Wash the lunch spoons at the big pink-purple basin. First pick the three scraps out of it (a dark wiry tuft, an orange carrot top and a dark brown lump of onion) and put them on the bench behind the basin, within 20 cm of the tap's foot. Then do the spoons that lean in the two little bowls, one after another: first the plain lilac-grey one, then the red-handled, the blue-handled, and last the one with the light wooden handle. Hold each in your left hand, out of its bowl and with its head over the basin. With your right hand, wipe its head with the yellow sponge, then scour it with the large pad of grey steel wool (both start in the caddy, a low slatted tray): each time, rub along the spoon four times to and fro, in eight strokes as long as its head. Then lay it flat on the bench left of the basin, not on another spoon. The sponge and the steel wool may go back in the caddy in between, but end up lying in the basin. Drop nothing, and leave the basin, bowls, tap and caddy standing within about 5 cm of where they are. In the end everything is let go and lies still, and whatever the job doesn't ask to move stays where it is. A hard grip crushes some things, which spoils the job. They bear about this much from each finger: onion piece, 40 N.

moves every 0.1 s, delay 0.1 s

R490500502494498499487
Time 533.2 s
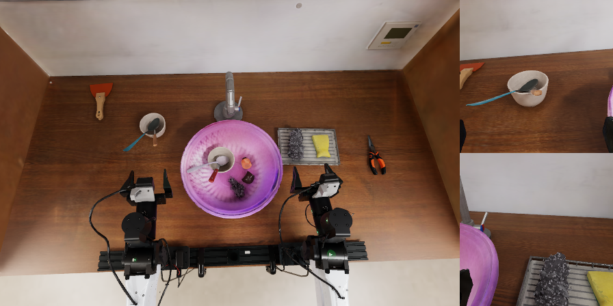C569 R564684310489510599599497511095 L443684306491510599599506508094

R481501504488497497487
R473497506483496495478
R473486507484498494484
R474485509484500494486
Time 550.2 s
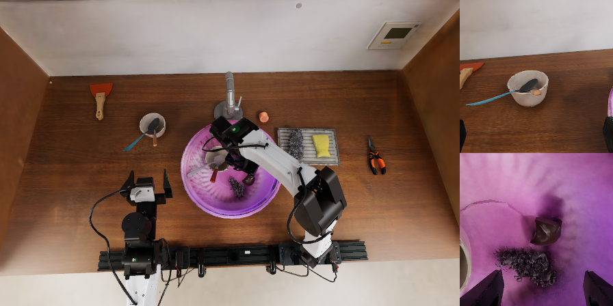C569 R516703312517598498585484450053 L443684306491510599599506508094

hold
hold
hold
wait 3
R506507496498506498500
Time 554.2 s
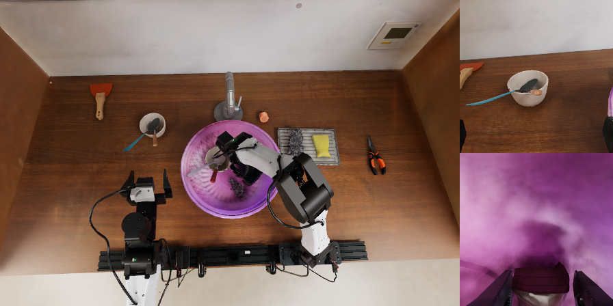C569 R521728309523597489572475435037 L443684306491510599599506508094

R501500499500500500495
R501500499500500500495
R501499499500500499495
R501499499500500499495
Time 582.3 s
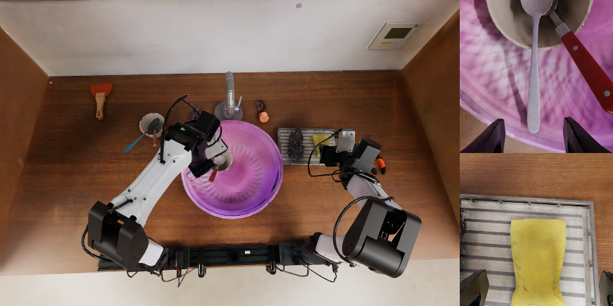C569 R595715339497570571600498506073 L480696312498600509564508424039

R499527510 L494522501
R499526506 L494518503
R498520502 L495511504
R497519500497501501495 L495509504500501499495
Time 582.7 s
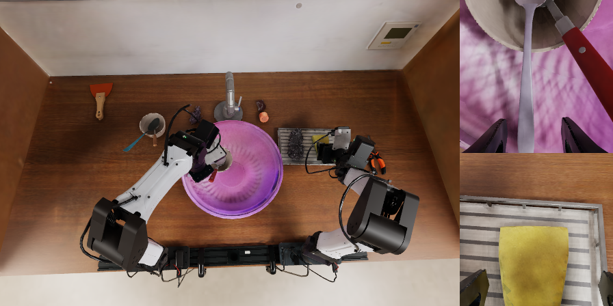C569 R596721342497570571600498506073 L479703310498600508564508424038

R497518499498501501495 L496508506501501498495
R496520498498501501495 L496509505501501498495
R495521496497501502495 L496509504
R494523494496501502495 L496508504
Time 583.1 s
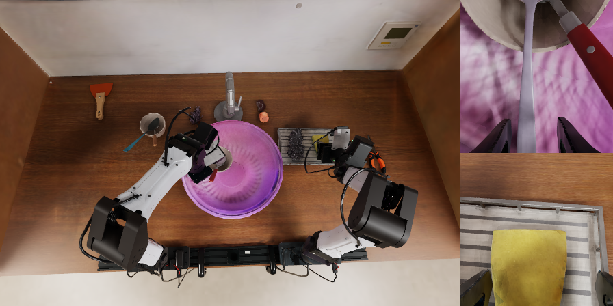C569 R597722344498568573600497506066 L478705310498600509564508424031

R494525492495501502500 L496508505
R493525491495501502500 L496507505
R493522491495501502500 L497505505
R493520490495501502500 L498503505
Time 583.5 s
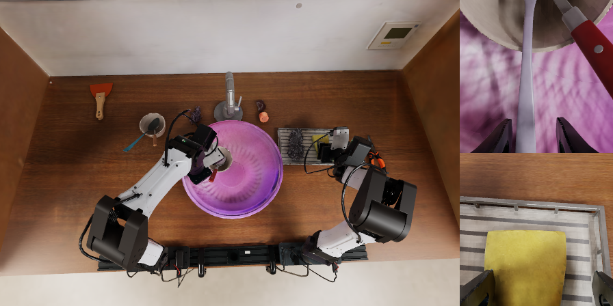C569 R597724345498568573600497506064 L477707310498600509564508424031

R492519489495501502495 L498502505500500499495
R492519490495501502495 L498502505500500499495
R492519489495501502495 L498502505500500499495
R493519489495501502495 L498502505500500499495
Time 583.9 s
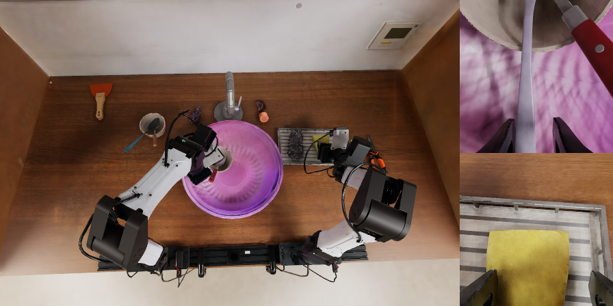C569 R597725345498568573600497506059 L477707310498600509564508424026

R494517490495501502495 L499501505500501499495
R496514491495500502495 L500501503500501499495
R497512492495500501495 L501502502500501499495
R500509494496500500495 L502502502500500499495
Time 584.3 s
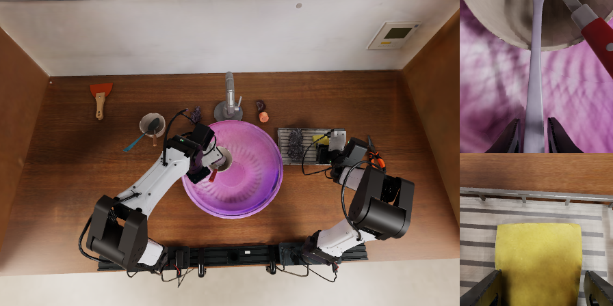C569 R595728343496570571600500506052 L476707312499599510564508424018

R502503497498501500495 L501502500499500500495
R502501499500500499495 L501502500499500500495
R502500499500501499495 L500501500499500500495
R501500499500501499495 L500500500500500500495
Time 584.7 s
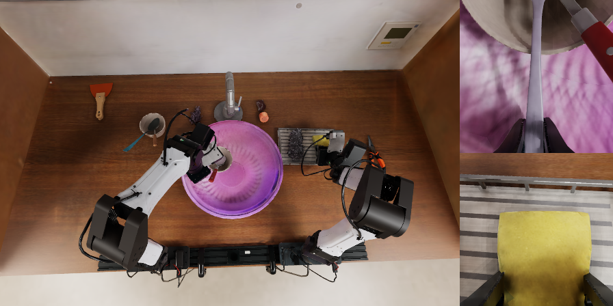C569 R594728342495571571600500506046 L477708312499600510564508423013

R502501499499501499495 L500500500500500500495
R503500499499501499495 L500500500500500500495
R503500499500501499495 L500500500500500500508
R503500499500501499508
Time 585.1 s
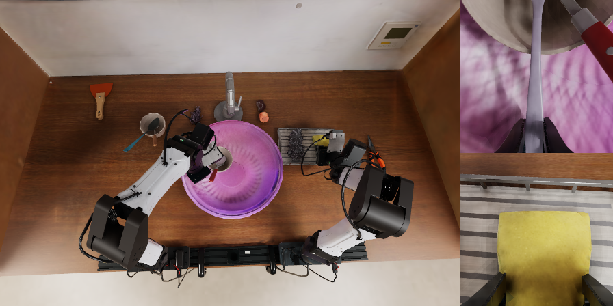C569 R594728342495571571600500506045 L477708312499600510564508423012

R502500499
hold
hold
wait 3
R500488499500500499490 L500485500500500500490
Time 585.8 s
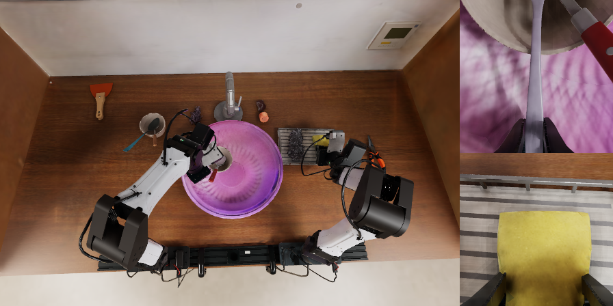C569 R594728342495571571600500506045 L477708312499600510564508423012

R499476498 L500470500
R495462500 L502455503501500500489
R493450505504498499490 L504447507504500498489
R489441511508496499490 L505454510508502497489
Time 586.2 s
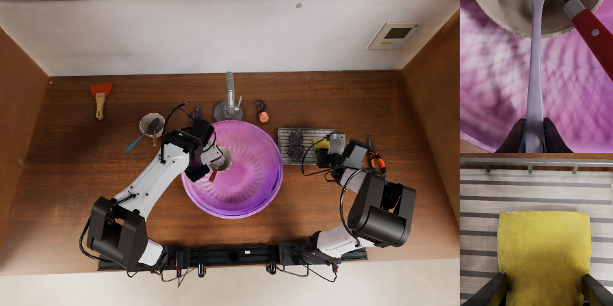C569 R593726336496578563600501504044 L476698311497600506564506423012

R487431518511495498490 L506463512510505495490
R491436522513496498490 L504474508509505496490
R490434522514496498490 L504478506512509495490
R488434519512496499490 L503480506516513494490
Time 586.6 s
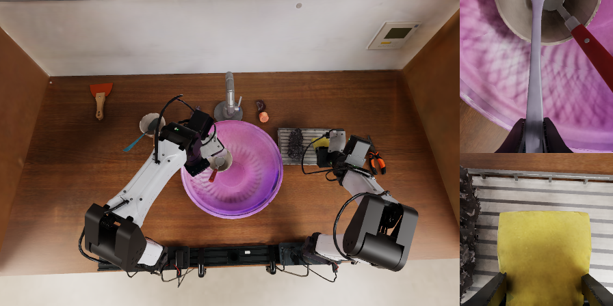C569 R589716335496578562600500507044 L477692314501599512560509421012

R489439519512496500490 L502484503514512494490
R489433521514496500490 L500489499512513496490
R486432517512496500490 L501494501513515495490
R487438516512496500490 L500495499510513496490
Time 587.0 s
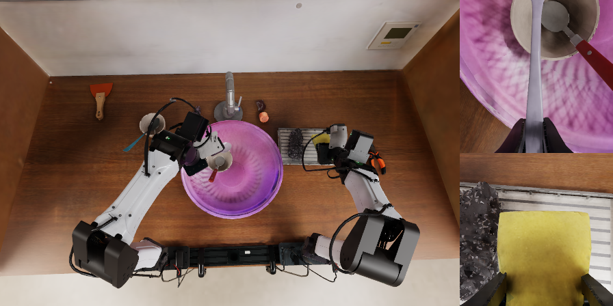C569 R586707334494579561600501510044 L479689317510595528551519416012

R487432518514497500490 L500493498511514496490
R485432514512497501490 L503492502514515494490
R486438514512497501490 L502493500511513495490
R485433515514496501490 L503493499511514496490
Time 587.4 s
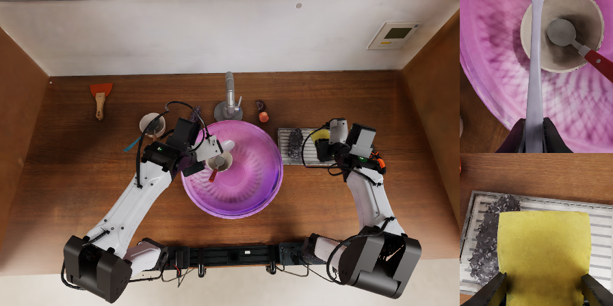C569 R582695335493578562599500512044 L479688318520590539540528413012

R482432511512496501490 L505494501514516495490
R484437511512496501490 L504495499511513495490
R481434512514497501490 L504495498512515495490
R476435508512497502490 L505494502514517494490
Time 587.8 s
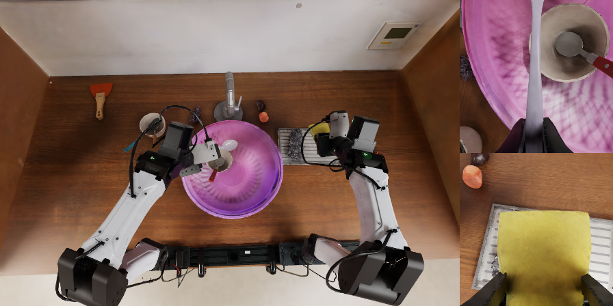C569 R578687335492578562599499515044 L479687320529584546532537413012

R478442507512497502490 L504495499511514495490
R475440507513497502490 L506495498511515495490
R470441503511497502490 L508494500514517494490
R474446504511497503490 L506494499512514495490
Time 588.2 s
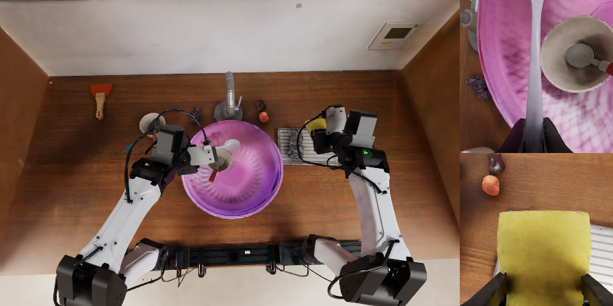C569 R571679334489579561598499518044 L480687323539575553523548415012

R472445504513498503490 L507494497512516495490
R467448500511498503490 L509493499514517494490
R471452500511498504490 L507493498511514495490
R469454500512499504490 L508494496512516495490
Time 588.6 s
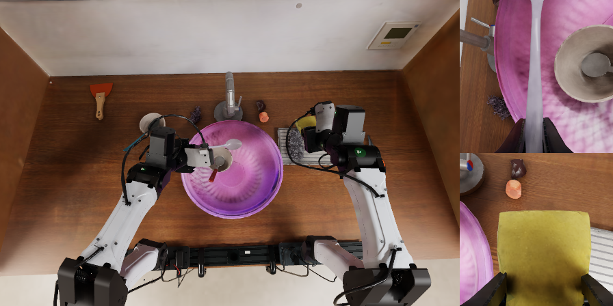C569 R561673333487578561597498522044 L480687325550567556514557419012

R464459498511499504490 L509492499515518493490
R468462498510498505490 L508495497512515494490
R469462498510500505490 L509496496511516494490
R465462497510500505490 L510497497512518494490
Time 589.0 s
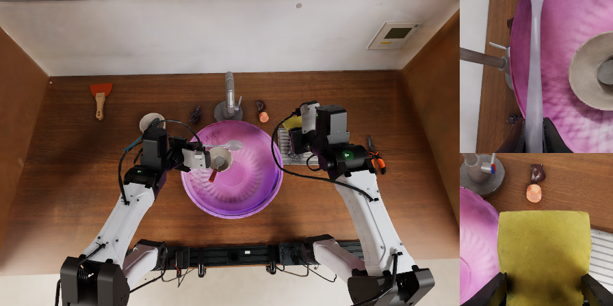C569 R552672331487578561597497525044 L481684327560555558508568427012

R468462498510499506490 L508500497509515495490
R468463499510500507490 L509502495510516495490
R464466498509500507490 L510499497512518493490
R468467498509500507490 L508500496509515494490
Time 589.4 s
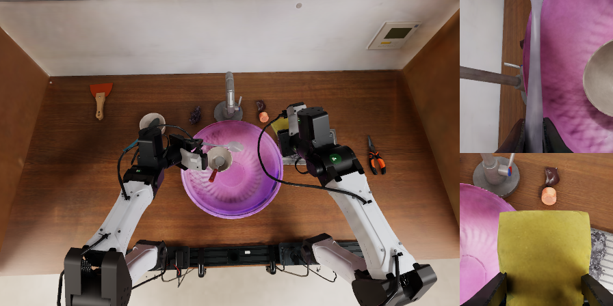C569 R541670328485577562596496528044 L482684330571543556502578437012

R467469499508500507490 L509501495509516494490
R463472499507500506490 L510499496512518493490
R467472500507500507490 L508500495509515495490
R466473500506500507490 L508502493509516494490
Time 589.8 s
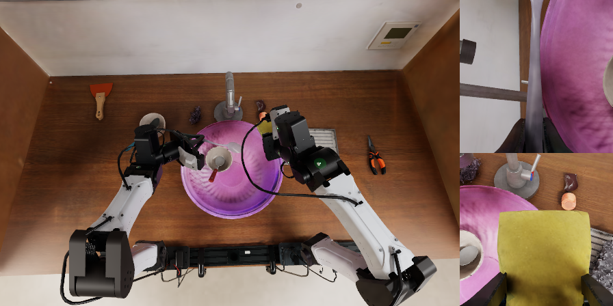C569 R530669326484576563595495531044 L483684332580534550498585447012

R462472499506501507490 L508497495513517493490
R466472500506500508490 L507500495509514494490
R465474499506500508490 L507501493508516494490
R462473498506500508490 L508497496512518493490
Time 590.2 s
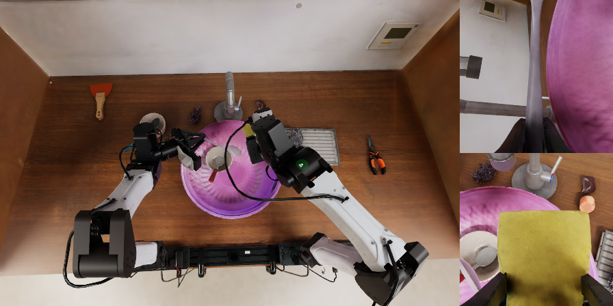C569 R520669324483576563595494532044 L484684333588522541496592460012

R465472499505500508490 L506496497510515494490
R464474499505500508490 L506492498510515494490
R461474498505500509490 L506486500514515494490
R465474498505499509490 L504487501511512495490
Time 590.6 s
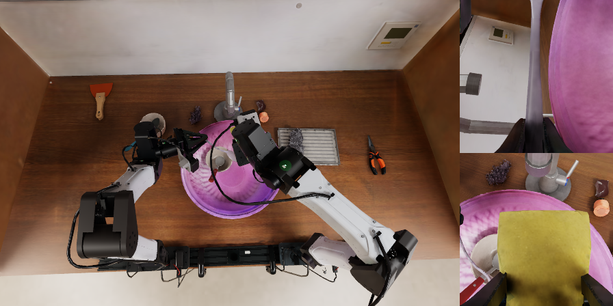C569 R510669323482575563594494534044 L485685334594514532496595470012

R474485500504500509490 L503492498505508497490
R480494502504500509490 L502491498503505498490
R483492502504500509490 L501491500503503499490
R488503499502499506490 L501492501502502499490
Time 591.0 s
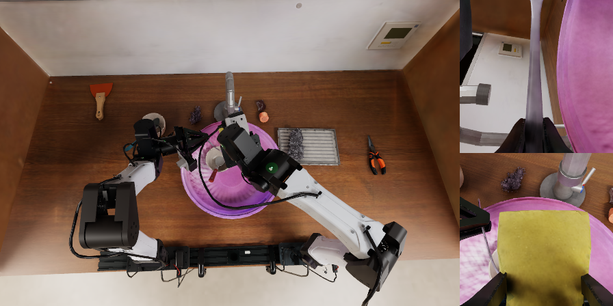C569 R505671322480574565594495534044 L486684333596511527497596474012

R490505500502499506490 L500493501
R490506500502499506490 L500495501
R491500500502499506490 L500497500
R491497500502499506490 L500498500
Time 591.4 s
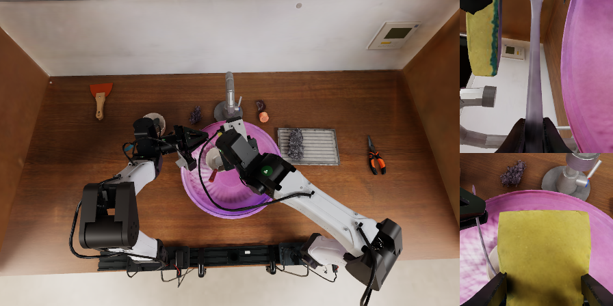C569 R504677322480574564594495534044 L486683333596510526497597475012

R491496500502499506490
R491496500502499506490
R491496500502499506490
R491497500502499506490
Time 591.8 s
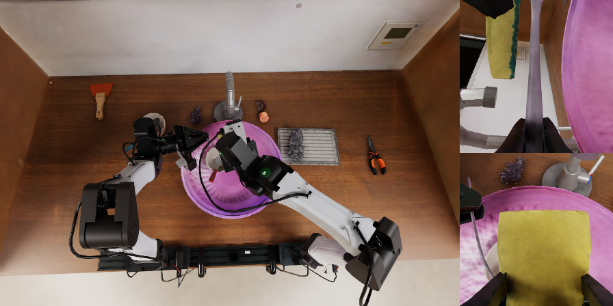C569 R504678323480573565594495534044 L486683333596510526497597475012

R492499499501499506490
R492499498500498505490
R493498497500498505490 L501498499
R493497497500498505490 L501498498
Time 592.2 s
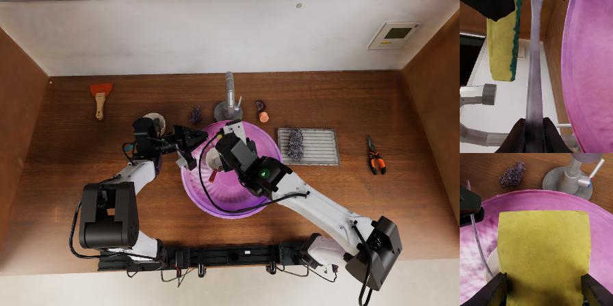C569 R504679323480572567594496533044 L486683334596510527496597476012

R493497497499498504490 L501498498
R493496496499498504490 L501498498
R493496496499498504490 L501498498
R493496497499498504490 L501498498
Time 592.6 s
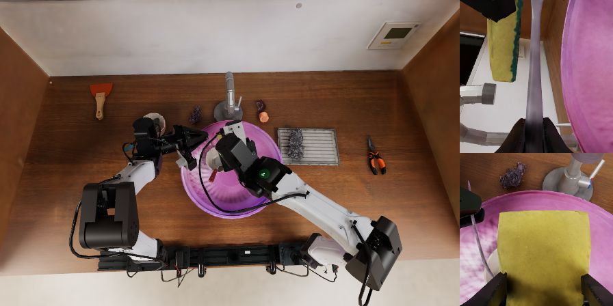C569 R503679323479572567594496533044 L486683334596510527497597475012

R494496497499498504490 L501498498
R495496498500498503490 L501498499
R496496498500498503490 L501498499
R497497499
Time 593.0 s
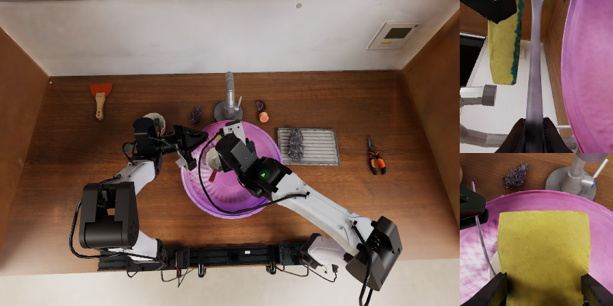C569 R503679323478572566594498534044 L486683333596510526497597474012

R498498499
R499498500
hold
hold
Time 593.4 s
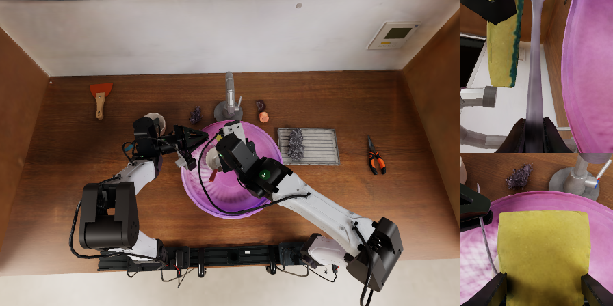C569 R502679323476571566594499535044 L486683333596510526497597474012

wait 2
R504502492
R508506485
R514505474
R518505469 L499500502
R520505469499502497490 L499501503
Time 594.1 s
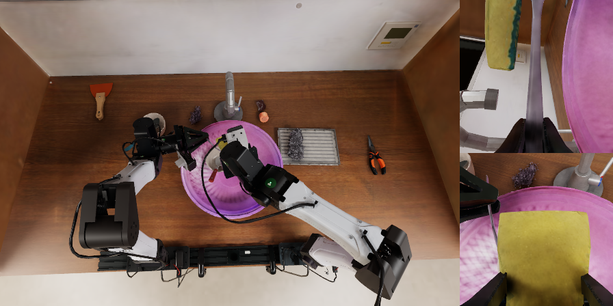C569 R503678316471569566593503537044 L486683333597509524497597474012

R521505471499503496490 L499501503
R517506480499503496490 L499501503
R514508486498503496490 L498501504501497501490
R506509502498503496490 L498501503
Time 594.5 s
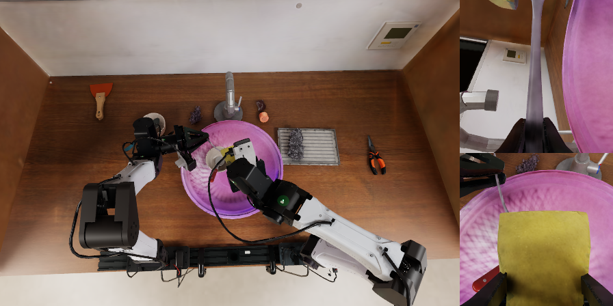C569 R507677308472569566593503537044 L486683333596509526497597475012

R499508513499503496490
R493510525499502496490
R486509535499501496490 L500501498
R484506537498500496490 L502499494499504499490
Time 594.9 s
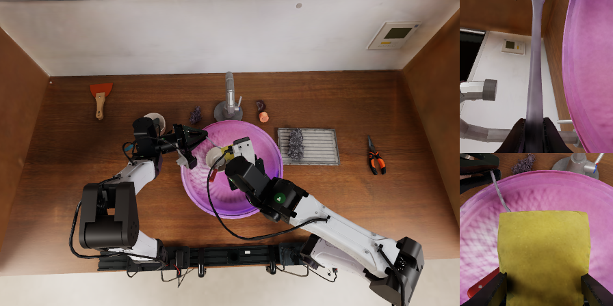C569 R506679314474569567594502534044 L485683336594511531496597476012

R483504536498499496490 L504498491499506498490
R487503527499498497490 L504497491500506498490
R491501520 L503497493501504498490
R501501505 L502497495501503499490
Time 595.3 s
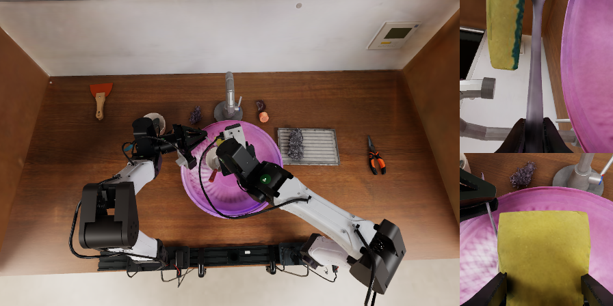C569 R501680321475571566594501535044 L485683335595511529497597476012

R506502494 L502499495499503499490
R513502481 L502500496
R521503471 L501499498
R523504468499502497490 L500500502
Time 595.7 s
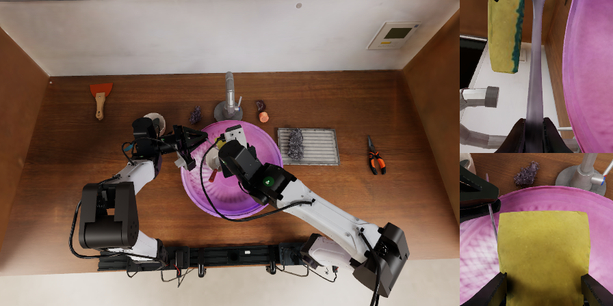C569 R502678316471569566593503538044 L486682332597508523498597475012

R525506470499504496490 L498502507500495502490
R521508479499504495490 L497503509500494502490
R517508486499504495490 L497503508500494502490
R507510502499503495490 L497503508500495502490
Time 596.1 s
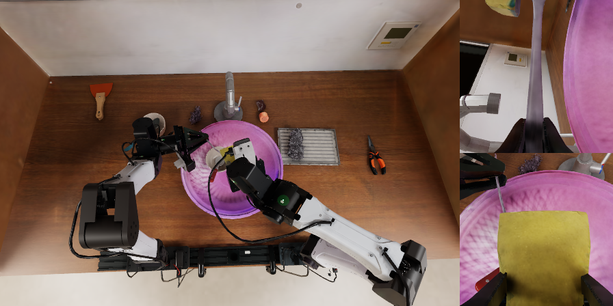C569 R507677308471569566593504537044 L486682332597509524497597475012

R500509514499503495490 L498502506500496501490
R493511526499502495490 L499501503
R487509535499501496490
R484507536499500496490 L501501495498503499490
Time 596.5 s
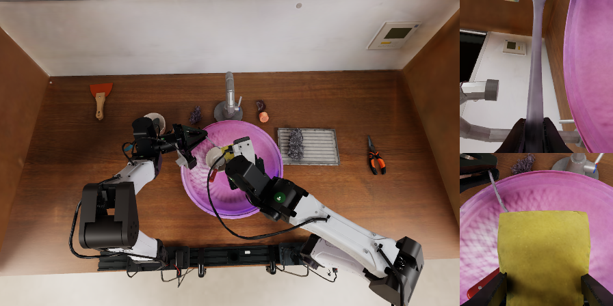C569 R506679314474569567594502534044 L485683336594511531496597476012

R483505534498499496490 L502499492498505498490
R487503526499498497490 L503498491499505498490
R490501520 L503498493500505498490
R500501505 L502498494500504499490
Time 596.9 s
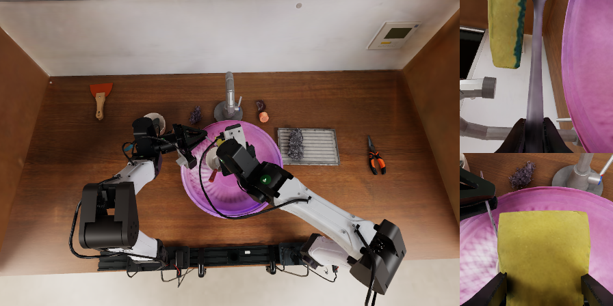C569 R501680321475571566594501535044 L485683335595511529497597475012

R506502494 L502499495500503499490
R513502481 L502498496
R520503471 L501499498
R522504468499502497490 L500500502
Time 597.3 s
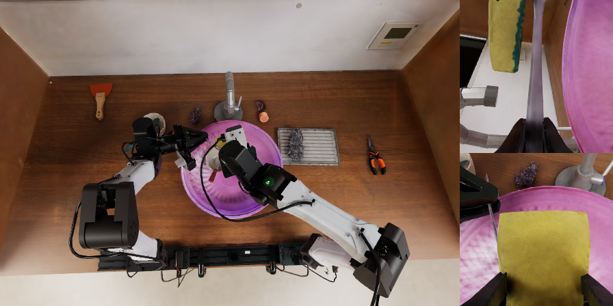C569 R502678316471569566593503538044 L486682332597508523498597475012

R525506469499503496490 L498502507501496502490
R521508479499504495490 L497503508501495502490
R517509486499504495490 L497503509501494502490
R508510501498503495490 L496503509500494502490
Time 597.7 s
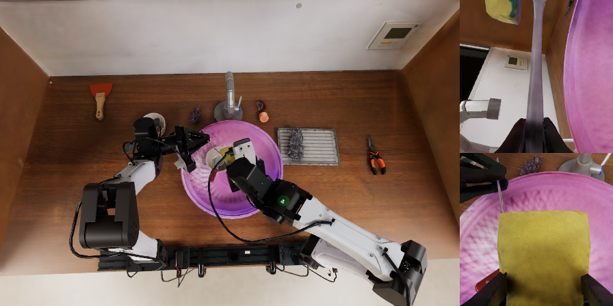C569 R507677308471569567593504537044 L487682332597508523498597477012

R501511513498503495490 L496504507499495502490
R494512525498502494490 L497504504498497501490
R487511535498501495490 L498502502
R483507536499500496490 L501500497
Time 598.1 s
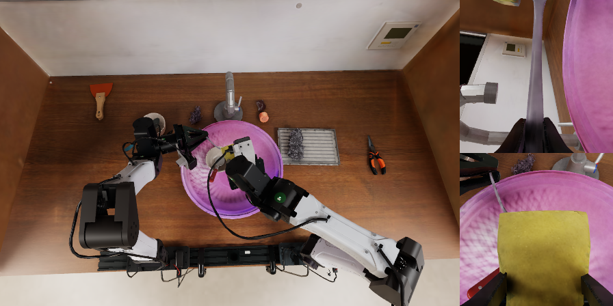C569 R506679314474570567594502534044 L485683335595511530496597476012

R483504535499499496490 L504498492499505498490
R487503526499498497490 L505497491500506498490
R491501520499498497490 L504498492500505498490
R500501505 L503497494500504498490
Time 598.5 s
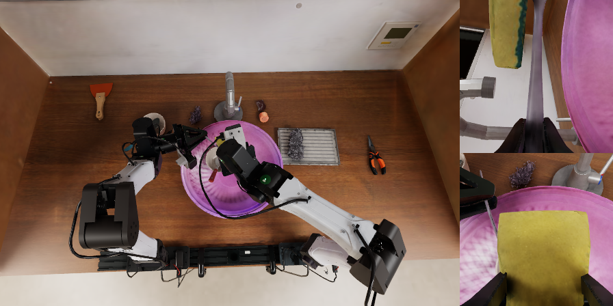C569 R501680321474571566594501535044 L485683335595511529497597475012

R506501493 L502498495500503499490
R514502480 L502498496
R521502470 L501499498
R523503467500502497490
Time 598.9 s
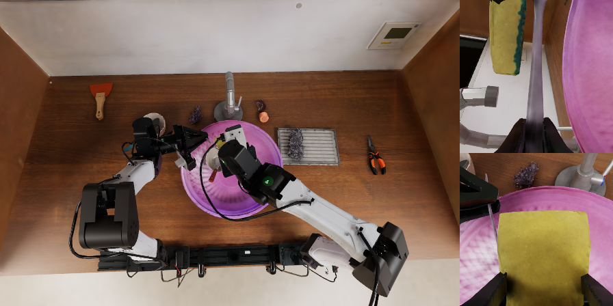C569 R503678317471569566593503537044 L486682332597508523498597475012

R524506469499503496490 L498502506500496502490
R521508479499504496490 L497503508500495502490
R517508486499504496490 L497503509501494502490
R507510500499503495490 L496503509501494502490
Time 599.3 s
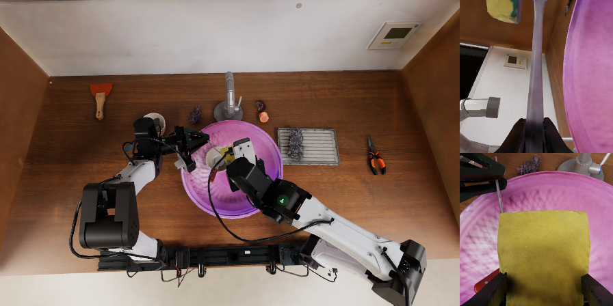C569 R507677308471569566593504537044 L487682332597508523498597475012

R500511513499503495490 L497503507500496502490
R493512525498502495490 L498502503
R487510534498501495490
R483506536498500496490 L501497496501503499490
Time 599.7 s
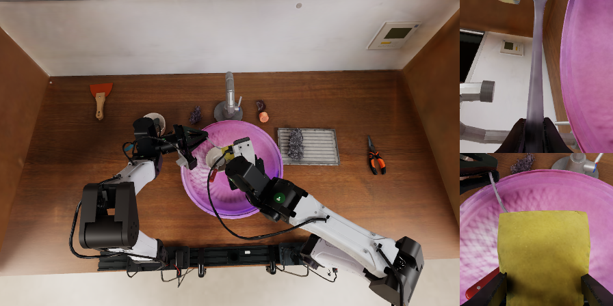C569 R506679314475570567594502534044 L485684335595512530496597474012

R482503535499498497490 L504496493501505498490
R486502527499498497490 L504495492501505498490
R491500520 L503496494501505498490
R497496512 L502497495501504498490
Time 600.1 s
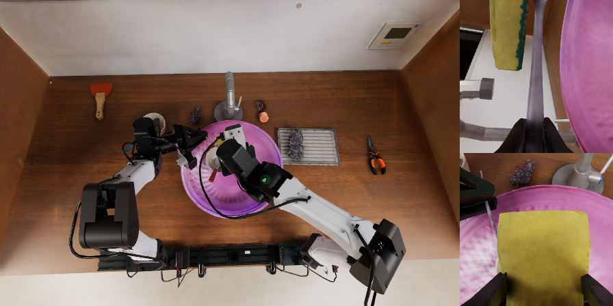C569 R501680321475571566594501535044 L485684335595511529496597474012

R501492507 L502497496501503499490
R507478500 L502498497
R513463495
R511465498 L499501502
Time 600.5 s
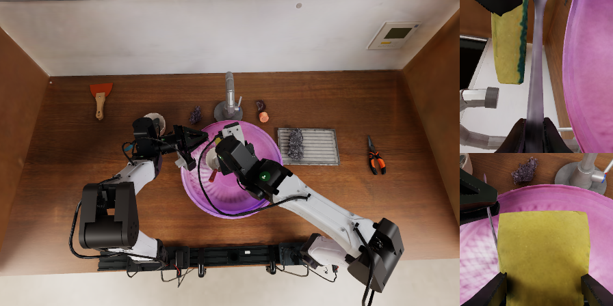C569 R503678319476575562593500537044 L486682332597508524498597476012

R506468504505502502490 L498503505499497501490
R503476507506502502490 L498505507499496502490
R503481506505502501490 L498505507499496502490
R503481506505502501490 L498505507500496502490
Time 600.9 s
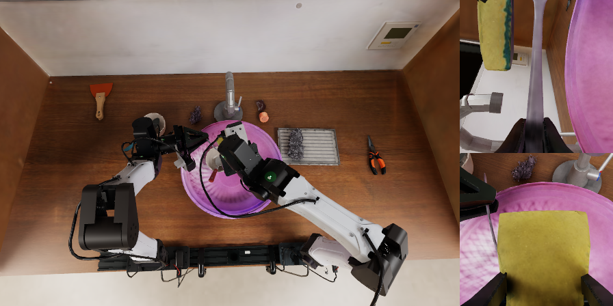C569 R503675318475574562593500537044 L486682332597509524498597475012

R503481507505502501490 L498504506501497501490
R503483506504502501490 L499503504
R504487505504502500490 L500503502
R504494504 L500504501
